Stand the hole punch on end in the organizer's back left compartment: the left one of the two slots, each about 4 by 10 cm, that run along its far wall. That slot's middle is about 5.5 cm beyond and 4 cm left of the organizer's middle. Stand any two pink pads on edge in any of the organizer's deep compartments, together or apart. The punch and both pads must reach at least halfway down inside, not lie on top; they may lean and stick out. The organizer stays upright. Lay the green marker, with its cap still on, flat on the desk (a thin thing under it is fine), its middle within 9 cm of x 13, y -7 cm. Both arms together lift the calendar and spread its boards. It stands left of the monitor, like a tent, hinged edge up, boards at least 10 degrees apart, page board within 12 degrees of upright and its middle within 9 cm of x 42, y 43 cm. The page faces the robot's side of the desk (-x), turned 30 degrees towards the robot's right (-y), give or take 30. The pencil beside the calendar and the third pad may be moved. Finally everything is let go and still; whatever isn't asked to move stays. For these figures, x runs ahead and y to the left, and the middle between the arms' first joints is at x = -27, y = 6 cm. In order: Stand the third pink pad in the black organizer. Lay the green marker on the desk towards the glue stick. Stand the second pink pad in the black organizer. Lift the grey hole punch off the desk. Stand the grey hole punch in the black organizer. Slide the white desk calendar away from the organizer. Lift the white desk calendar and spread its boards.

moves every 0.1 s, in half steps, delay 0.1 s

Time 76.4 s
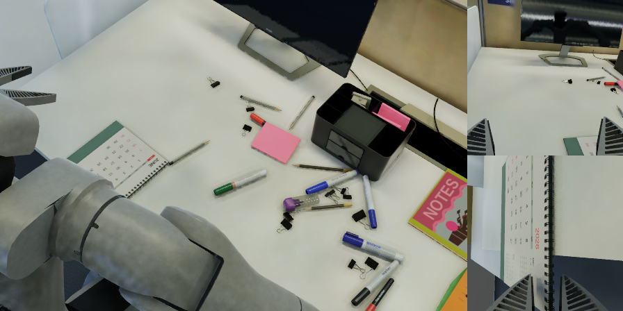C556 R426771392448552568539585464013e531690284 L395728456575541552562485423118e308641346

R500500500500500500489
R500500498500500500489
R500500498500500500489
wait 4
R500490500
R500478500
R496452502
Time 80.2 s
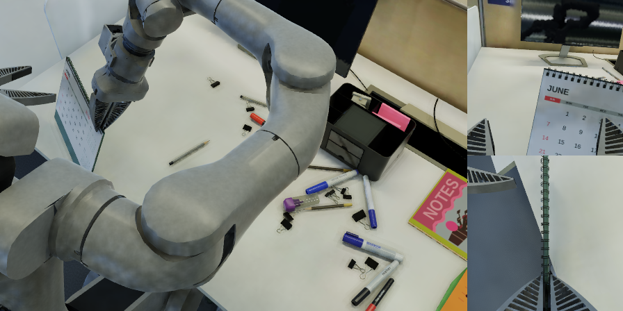C556 R433722421458591494579540546005e522645375 L395728456575541552562485423118e308641346

R506482506511464484497e448452532
R512484507511466484497
R510486508513466485497
R512486511515466485497
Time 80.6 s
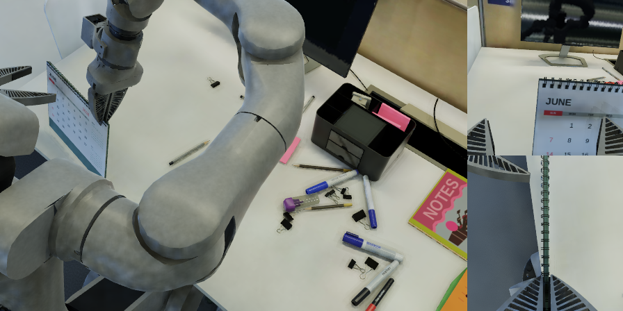C556 R435720423469595493569528567005e514636381 L395728456575541552562485423118e308641346

R513486515517466483497
R515492521517468485497
R517496525519468485497
R515498527519468487497e494456498
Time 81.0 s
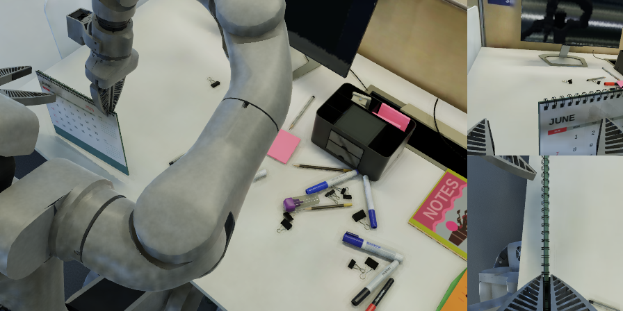C556 R438719429481598500555511583005e510626382 L395728456575541552562485423118e308641346

R511496531519468489497e498444496
R518500547523468489497 L502508498
R520504553523468489497 L502518496
R520510553520474491497 L504538492
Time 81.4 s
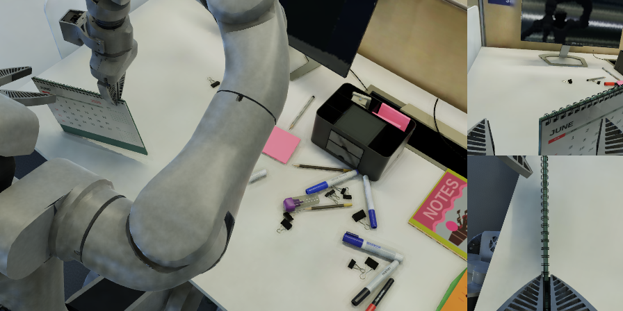C556 R441719437486598511535495594005e510619382 L395730455575540552562485423118e308643346

R517512557520478493497e506474494 L504550492
R514510545514486495497e502478496 L504556492
R509504532510492496497 L506558492
R509508514506496498497 L506560492
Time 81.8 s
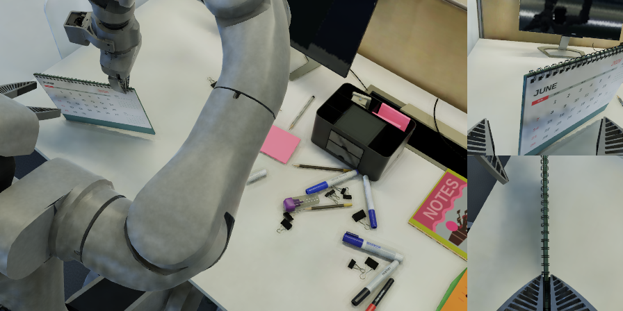C556 R443720446488597519525484596005e511616381 L396741452575541552562484423118e309649348

R516514505 L506556494
R514514499 L504532500
R512514497 L502526500
R512512497 L504532496
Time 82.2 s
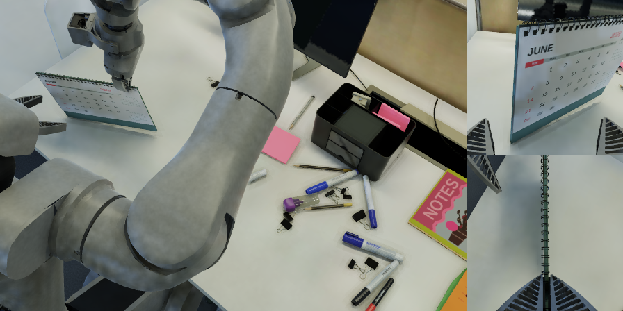C556 R444722447487597521524483595005e512617380 L397750450575540552562485423118e311655349

R512512497 L504534496
R510512498e498494500 L504524498
R510512498e498494500 L502520498
R506506498 L502516498
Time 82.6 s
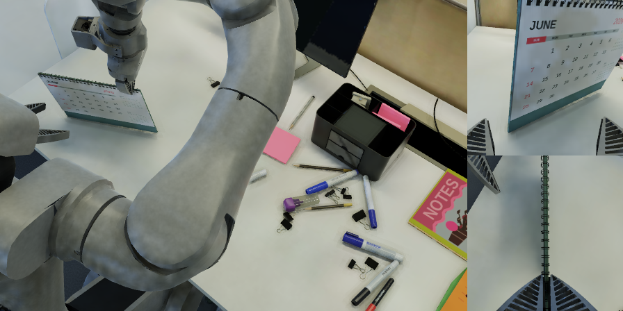C556 R446724447488597521524483595004e513617380 L397755450575541553562485423118e312658350

R506506498 L504514496
R508506496 L504512496
R508506496 L504512496
R508508496 L504506498
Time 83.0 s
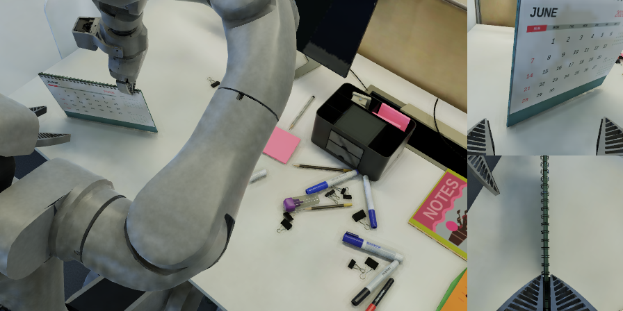C556 R446724447488597521524482595004e513616380 L397758449575540553562485423118e312660350

R508510496 L502502498
R508512496
R506514496
R504510496
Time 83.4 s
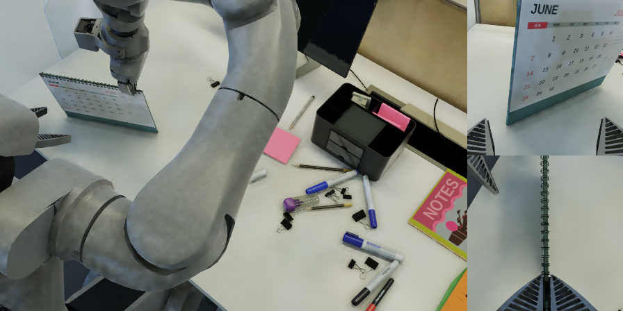C556 R446725447488597521524482595004e514617380 L397758449575540553562485423118e312660350

R504508496
R504506496
R504506496
R504506496
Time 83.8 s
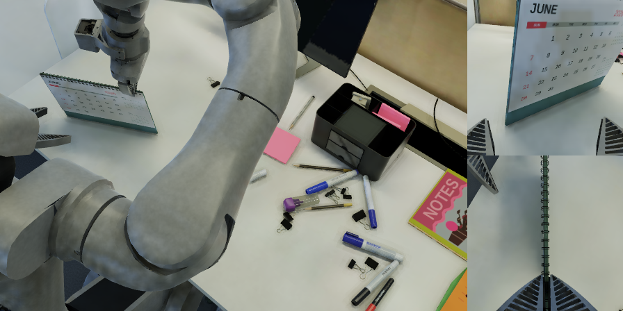C556 R447725447488597521524482595004e514617380 L397758449575541553562485423118e312660350

R502506496
R502504498
hold
hold
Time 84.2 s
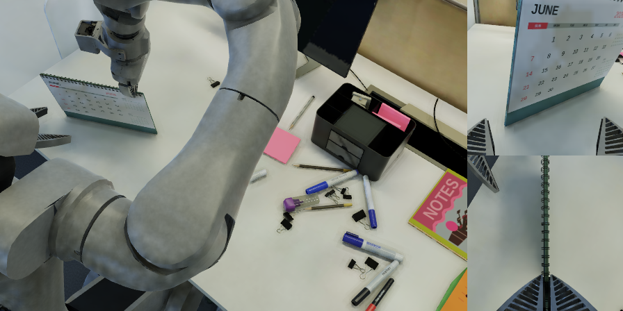C556 R447725446488597521524482595004e514617380 L397758449575541553562485423118e312661350

hold
R502500500500500498509 L506502502
L512502507
L523504515498500502500
L535504520
L537500518498502502500
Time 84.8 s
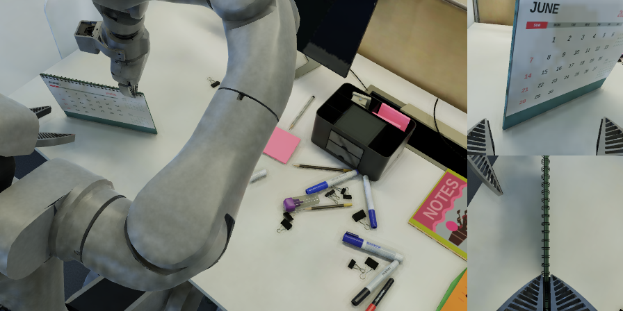C556 R447726446488597521524482595005e514617380 L401759451575541552562485423118e313662352

L535500516
R500504500 L530500509
R500506500 L524500503
R502506500 L516500499
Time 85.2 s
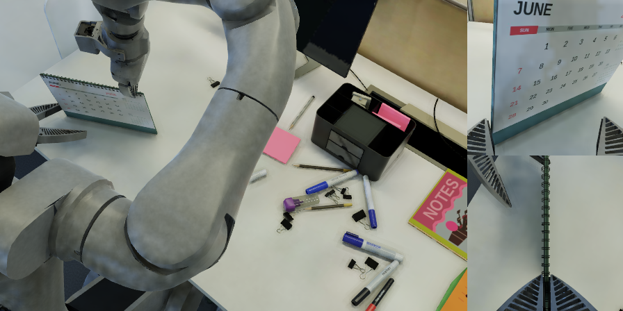C556 R447726446489597521524482595005e514617380 L406759453575542552562485423118e313663354

R500504498 L512500497
R500504498 L510500494
R500504498 L510500494
R502502500 L510500498
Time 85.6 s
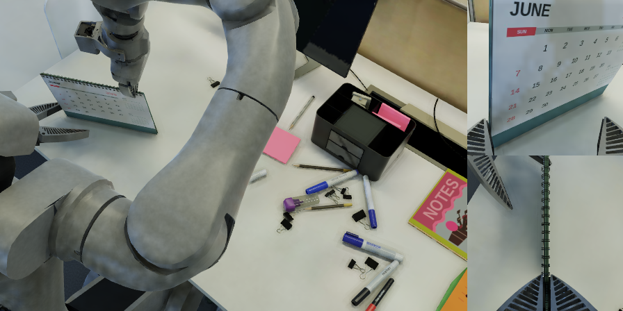C556 R447726447489597521524482595005e513617380 L407759454574542552563486423120e313663355

R502502504 L512500501
R504502510 L514498507
R503500516 L513498513
R503500520 L515498517
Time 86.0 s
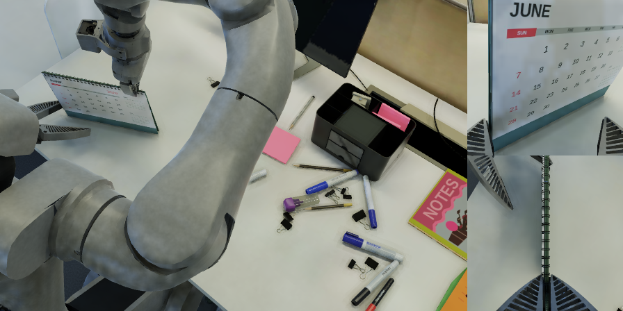C556 R448726448489597521524482595005e513617380 L408758456574542552562486423120e314664356

R503500520 L515498519
R503502520 L515500519
R503502520498500502509 L517500519
R503502520 L517502519
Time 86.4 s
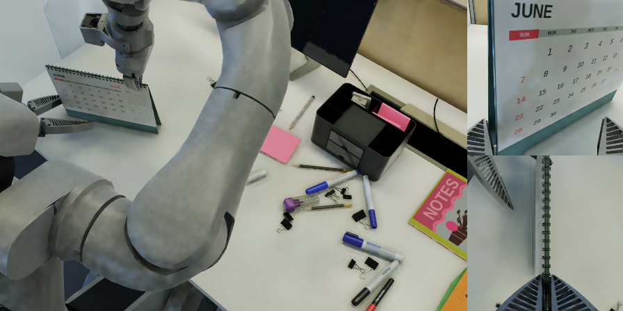C556 R449726453489597521524482595007e512618381 L409758461574542553562486423120e314665359

R503504520 L517502519
R499504516 L515502517
R499504514 L513502515
R496504506500500500509 L512502507
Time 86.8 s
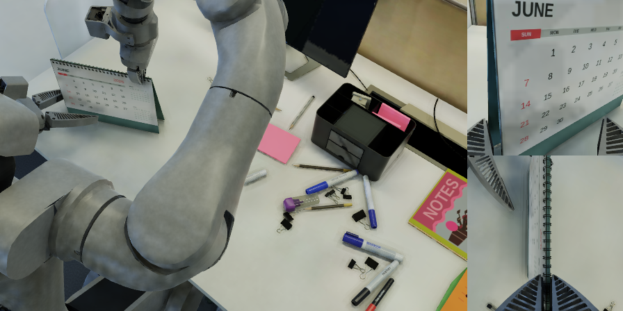C556 R451726457489597521524482595008e510618381 L411758465574542553562486423120e315667362

R494504500 L510502498
R494504496 L500502494
R492504494 L492500496
R492502494 L474500501
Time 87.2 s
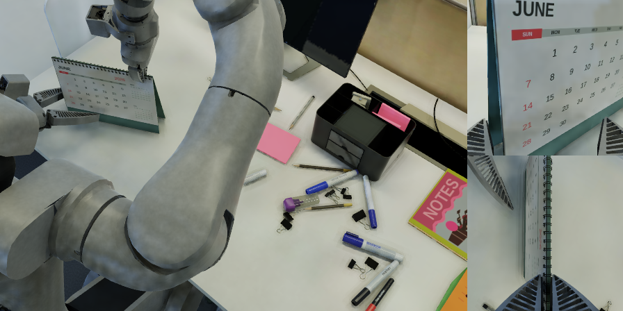C556 R451726458489597522524481595009e510619381 L411758466575542552562486422120e315667363

R492502494 L455498510
R492504494 L439494515
R492504494e502512502 L435490515
R492502494 L455494510
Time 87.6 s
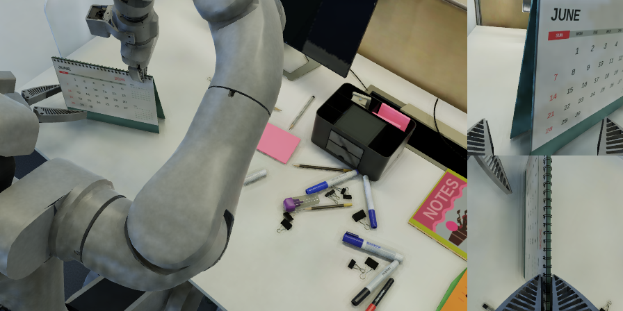C556 R451726459490597522524481595009e510619382 L400757468575542551561486422120e315665363

R492504492 L464496508
R492502490 L464492508
R492502490 L463492510
R492502490 L472494507
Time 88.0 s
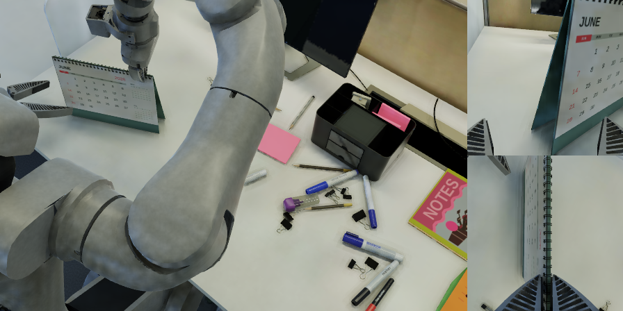C556 R451726459490597522524481595009e510620382 L394756470575542551561486422120e314663363

R492502492 L478494507
R492502492 L486494505
R492502492 L488496503
R492502492 L488496503
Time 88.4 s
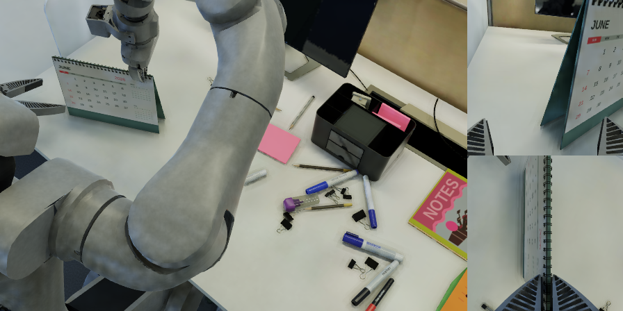C556 R451726459489597522524481595009e510620382 L390755470575542551561486422120e314662363

R492502492 L488496505
R492502492 L488494505
R492502492 L490494506
R492502492 L490494504
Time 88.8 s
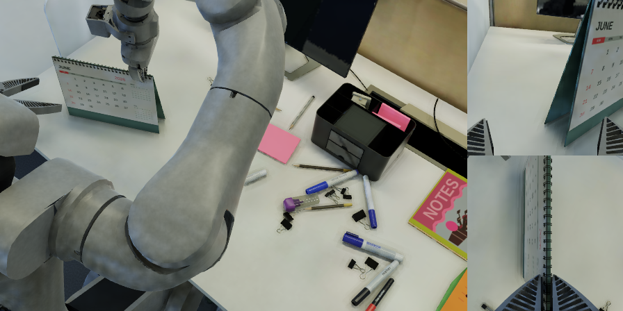C556 R451726459489597522524481595009e510620382 L388755471575542551561486422120e313662364

R492502492 L492496504
R492502492 L496498502
R492502492
R492502492 L500496502
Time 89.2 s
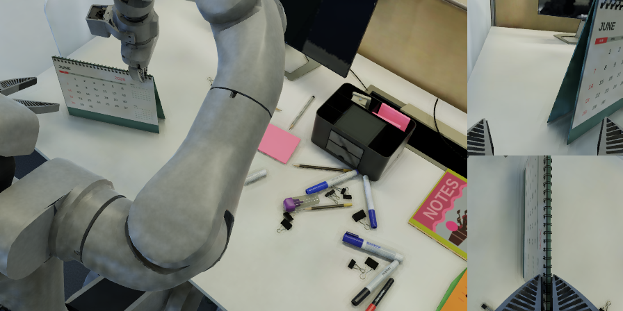C556 R451726459489597522524481595009e510620382 L387755471575543551561486422120e313661364

R492502492 L500496502
R492502492 L500496502
R492502492
R492502492
R492502492
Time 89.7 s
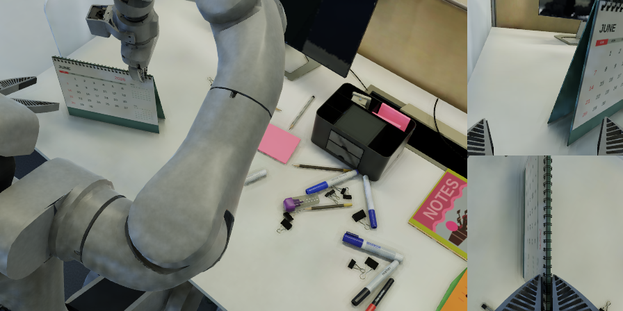C556 R451726459490597522524481595009e510620382 L387754471575542551562485423120e313661364

R492502492
R492502492
R492502492
R492502492
R492502492
R492502492 L502502500500504502460
R492502492 L504502502502508504460
R492502492 L504504506504518510460
R492502492 L508506504505528514460
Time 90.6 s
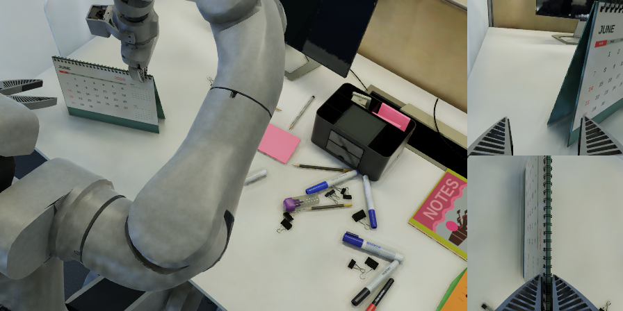C556 R451726459490597522524481595009e510620382 L388755471576544547557487419069e314661368

R492502492 L508502510509532516460
R492502492 L507502512509534518468
R492502492 L509502514509534518484
R492502492 L509500516509534518494
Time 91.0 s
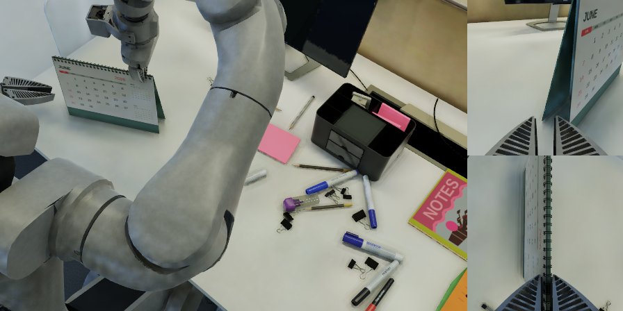C556 R451726459490597522524481595009e510620382 L389756472580551531538497408012e316659379

R492502492 L507498516511534519500
R492502492 L507496518511534517500
R492502492 L507498518511536517500
R492502492 L507494524511534517500
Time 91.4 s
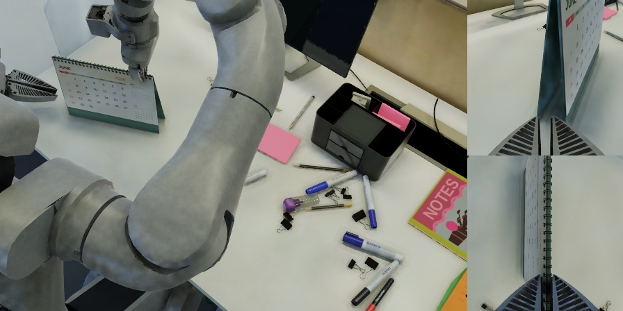C556 R451726459490597522524481595009e510620382 L391758472579559514514504401012e321658391

R492502492 L509488528513532517500
R492502492 L509488526511532517500
R492502492 L507490522508520510500
R492502492 L507486526510520508500
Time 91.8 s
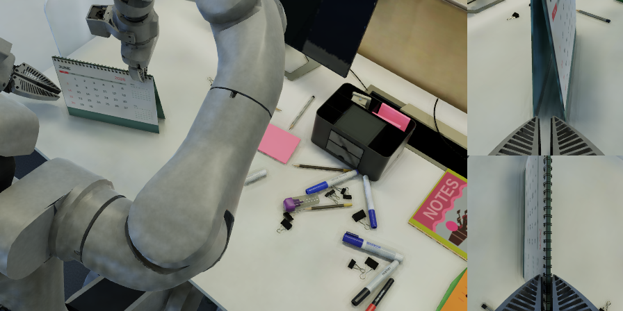C556 R451726459490597522524481595009e510620382 L392757475575566502494510401012e327658401

R492502492 L503500512507526512500
R492502492 L507492518508520508500e526490539
R492502492 L509488520508514506500e520484533
R492502492 L503490520508514506500
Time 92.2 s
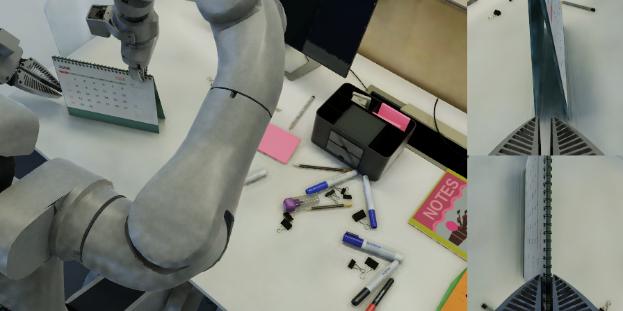C556 R451726459490597522524481595009e510620382 L393758476570571494479512403012e332658407

R492502492 L499494514506510504500
R492502492 L504496508
R492502492
R492502492 L496504498
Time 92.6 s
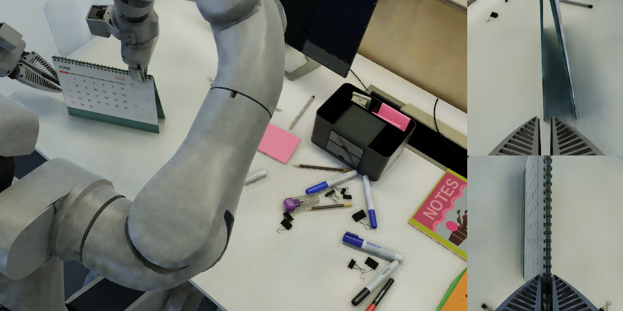C556 R451726459490597522524481595009e510620382 L394757478569572493475514404012e333657409

R492502492 L496504498
R492502492 L496504498
R492502492 L498504498
R492502492
R492502492
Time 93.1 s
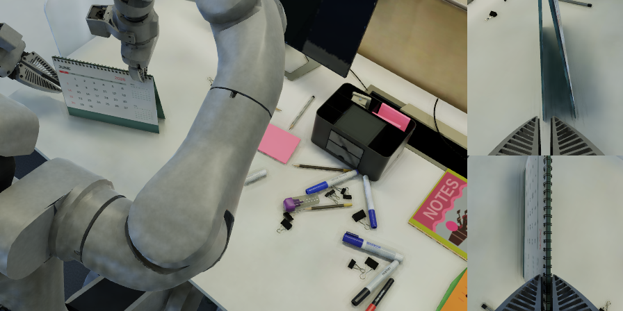C556 R451726459490597522524481595009e510620382 L393757477568573493475514404012e333657409

R492502492
R492502492
R492502492
R492502492
R492502492 L502502502
R492502492 L504504502
R492502492 L512508507
R492502492 L516514507
R492502492 L526512505e508492510
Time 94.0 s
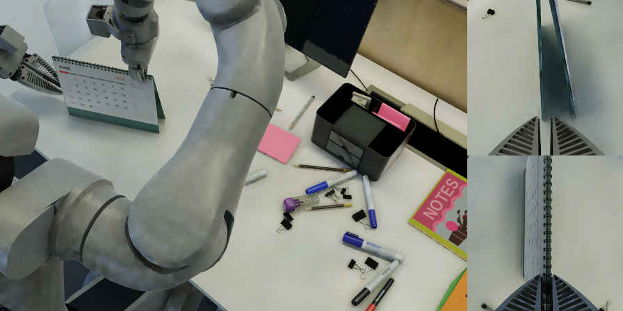C556 R451726459490597522524481595009e510620382 L395759477568573492474514404012e334658410

R492502492 L530508501e502486508
R492502492 L520492507
R492502492 L516494505
R492502492 L516502499
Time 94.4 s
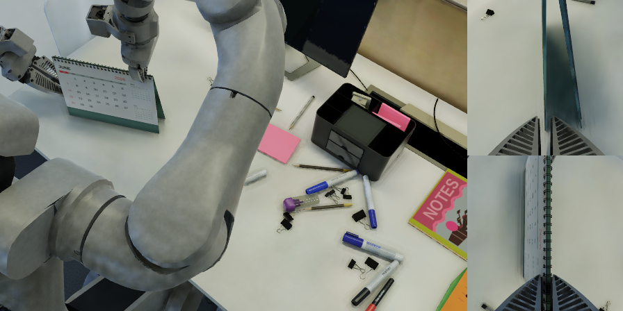C556 R451726459490597522524481595009e510620382 L399761477568573493474514404012e335657411

R492502492 L516502497
R492502492 L512502497
R492502492 L508502498
R492502492 L510502498
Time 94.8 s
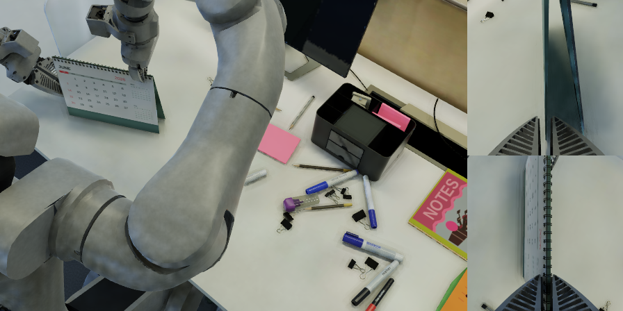C556 R451726459490597522524481595009e510620382 L402761477568573493474514404012e335657411

R492502492 L510504498
R492502492 L508504498
R492502492 L504502498e500490504
R492502492 Le500490504
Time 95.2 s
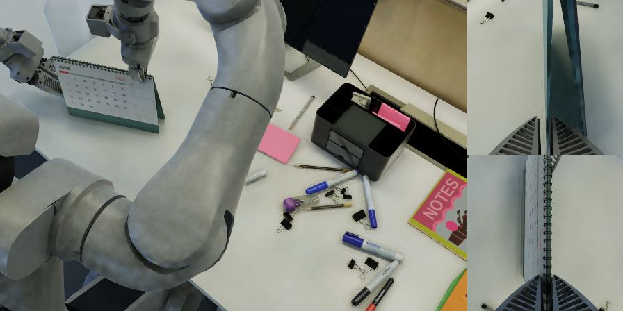C556 R451726459490597522524481595009e510620382 L404763475568573492474513404012e335657411

R492502492 L500492508
R492502492 L504492506
R492502492 L502496502
R492502492
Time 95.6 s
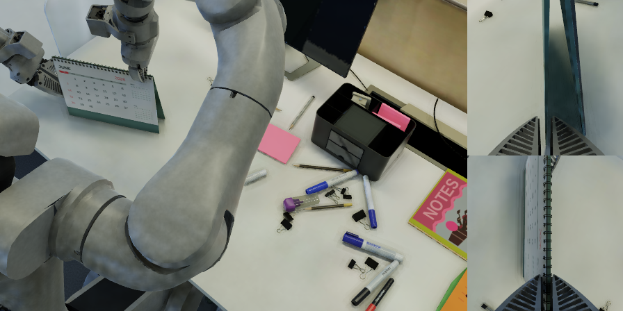C556 R451726459490597522524481595009e510620382 L404762476568573493474514404012e335656411

R492502492
R492502492
R492502492
R492502492
R492502492
R492502492
R492502492
R492502492 L500500500500500500495
R492502492 L500500500502500500495
R492502492 L500500502502500500495
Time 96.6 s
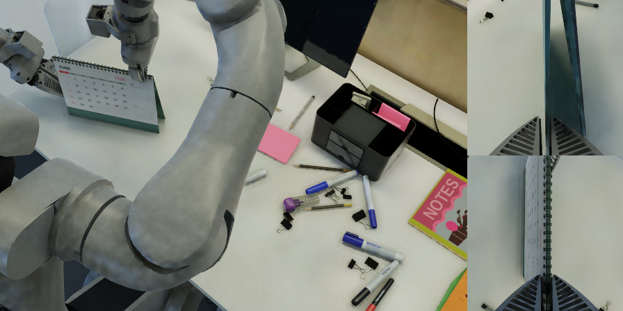C556 R451726459490597522524481595009e510620382 L404762476568573493475514404004e335656411

R492502492
R492502492
R492502492
R492502492
R492502492
R492502492
R492502492
R492502492
R492502492
R492502492
R492502492
R492502492
R492502492
R492502492
R492502492
R492502492
R492502492
R492502492
R492502492 L502500502
R494502494 L504498508504500498500
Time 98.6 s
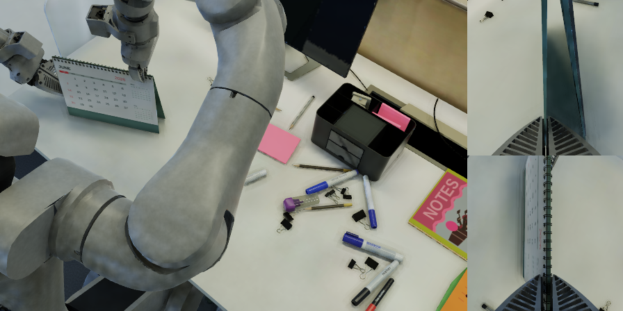C556 R451726459490597522524481595009e510620382 L404762477568573493474515404002e335656411

R494504496 L503498512506500498500
R494504498 L504500508506500498500
R494504498 L502502506
R496492500 L500492502502500498500
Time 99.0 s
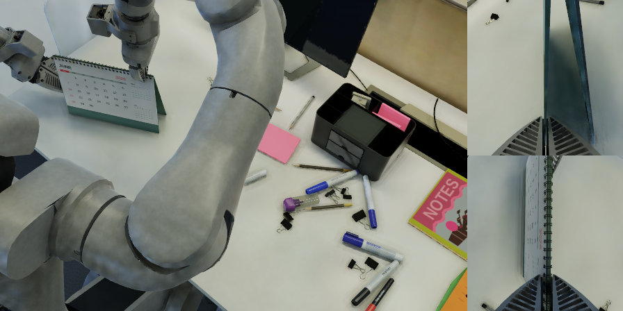C556 R451726459490597522525481595009e510620382 L404761479569573496475519405002e334655411

R498480502500498502500 L500482500
R501466512504494500500 L500468504504494498500
R501458524508490500500 L500464510506490498500
R500466538512482501500 L493478514508486500500
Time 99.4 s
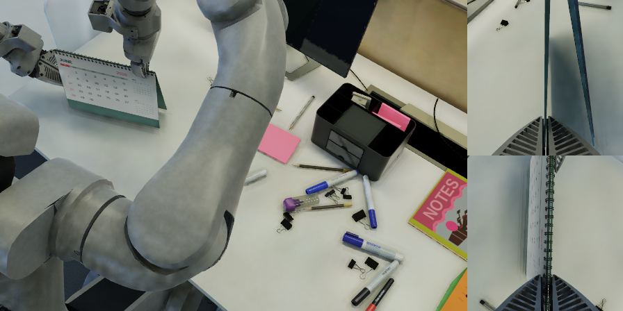C556 R452722461489597523521480596009e511618381 L405755482570571502479524405003e332650409

R504478552514478499500 L495488520510482500500
R503482556514476499500 L495494520512478501500e483458477
R503482558514476501500e516514497 L495496518512478501500e483464473
R503482556516476503500e524518495 L494512502508478502500
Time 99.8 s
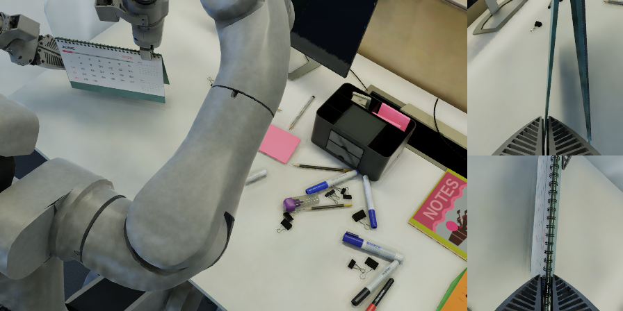C556 R456718472488594531505469595009e514617380 L406747493570568523495537407003e328642405

R502484552516478505500 L492522494506478504500
R504482550516476505500 L496522492506478504500e462520448
R502480550516476505500 L496520490506480504507e457540440
R511486555516478505507 L502502510510478500500
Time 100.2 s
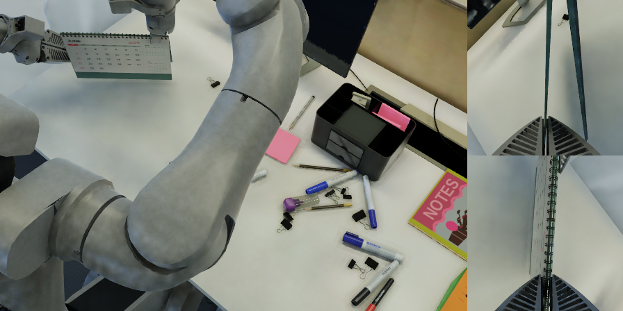C556 R458715483481590539490459591009e518620379 L407746496564566538508544411003e324641399

R517492557516478505500 L505500520514476501500
R519508559516478505500 L509514520514476505500
R519520561516478507500 L509524522514478507500e499542488
R517528555514480507500e494576504 L509530520512482507500e502552494
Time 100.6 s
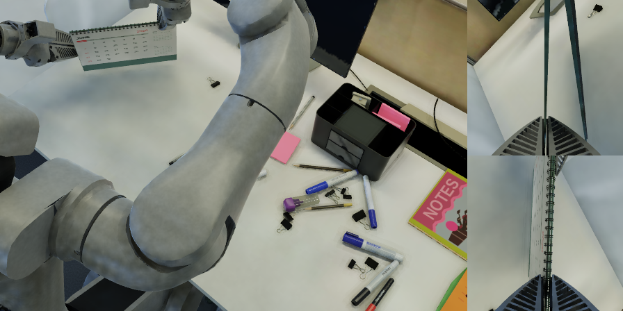C556 R462716494472585545477449583008e520628378 L409747500556563555520554418003e321646394

R518528545510484504500 L511516529510482502500
R514522535508488504500 L507514526508486502500
R505510522504494502500 L501510516506492502500e504532496
R499510516502496502500 L498512510502494500500e502536490
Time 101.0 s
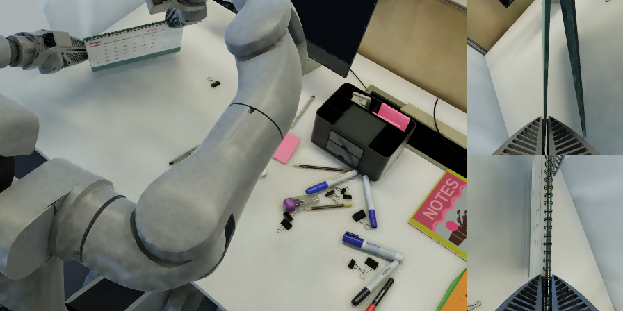C556 R466721501466582547471444577008e517639379 L411749505549559563527559424003e322653394

R497514514 L500522504
R495516512502498502500 L500526502500496502500
R494510510 L496520506
R494504508502498502500 L496514504
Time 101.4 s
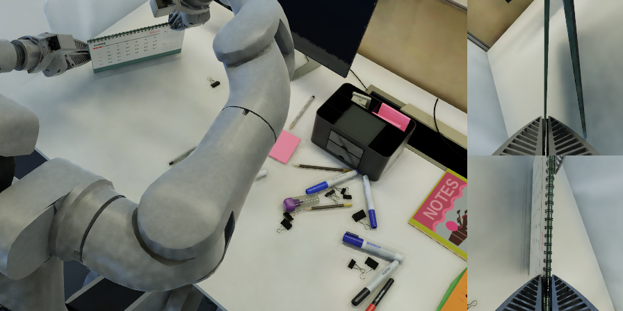C556 R466725503466582547469444577008e513643380 L411753506548559565529559424003e323658393

R494502508 L496514504e502520494
R494504506 L496516502e502522492
R494504504 L498516498
R494500504 L498514498
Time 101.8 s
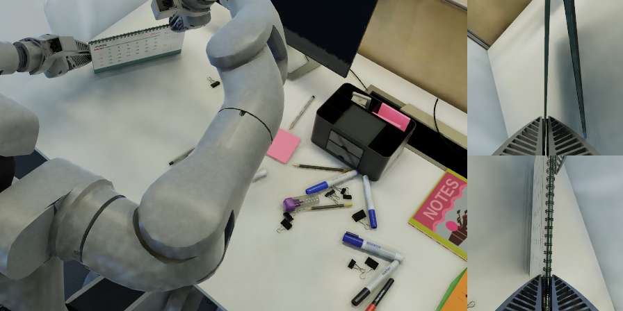C556 R466727503466581547469443576008e511646380 L411754506548559565530559425003e323660393

R494500502 L498514498
R492498502 L496514496
R492498502 L496512496
R492496504 L496510498
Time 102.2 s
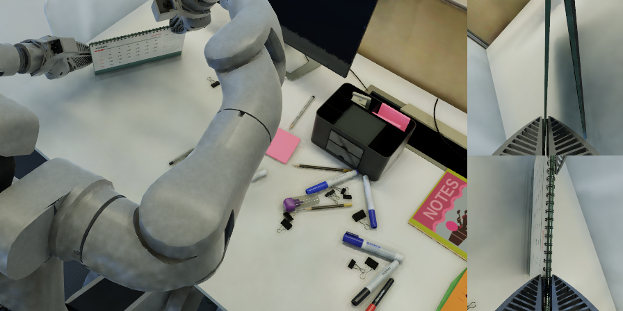C556 R466728503466582547469443576008e511647380 L411755506548559565530559425003e324661393

R494494504 L496508496
R494494502 L498508496
R494494502 L498508496
R494494502 L498508496
